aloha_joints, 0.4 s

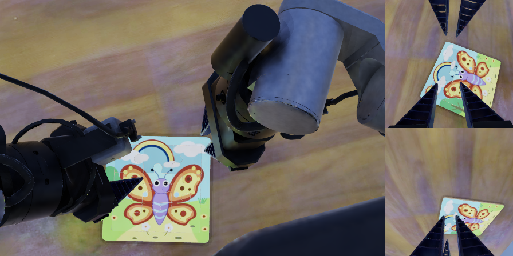R joints -34 -27 40 -105 -45 89 60, 294 -29 55, 0 22 -98, -100 7 2, 21. L joints -20 50 -39 -104 77 52 142, 289 79 48, 6 -67 -74, -99 -14 4, 40. Camera 149 33 888, 20 -5 -98, -26 -97 0
[-0.348, 0.864, -0.675, -1.814, 1.340, 0.901, 2.486, 0.39, -0.602, -0.468, 0.705, -1.830, -0.788, 1.546, 1.048, 0.20]

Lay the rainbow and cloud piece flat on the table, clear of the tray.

[-0.359, 0.874, -0.689, -1.814, 1.343, 0.892, 2.483, 0.38, -0.590, -0.398, 0.734, -1.833, -0.681, 1.553, 1.199, 0.19]
